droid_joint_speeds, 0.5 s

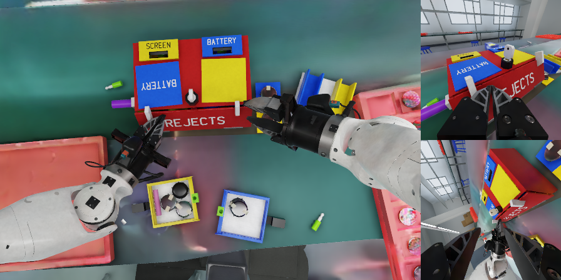R joints 40 -85 -96 -114 -152 32 55, 414 -44 228, 36 82 -45, -49 -24 -84, 45. L joints -4 -31 61 -116 -74 -32 32, 420 158 103, 79 -45 -41, -49 -87 0, 0. Camera 301 -1 868, 9 5 -99, 0 -100 -5

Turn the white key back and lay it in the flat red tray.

[0.00, -0.23, 0.04, 0.18, 0.63, 0.47, -0.56, 0.44, 0.00, 0.00, 0.00, 0.00, 0.00, 0.00, 0.00, 1.00]
